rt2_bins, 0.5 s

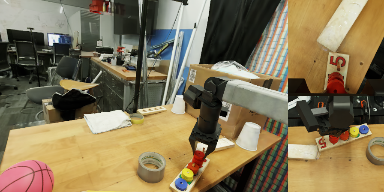R 409 -15 66, 14 -28 -95, -90 -45 -1, 31. Camera 139 409 409, 80 -51 -32, -51 -85 10

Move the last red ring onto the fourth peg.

0 128 128 128 128 128 128 184
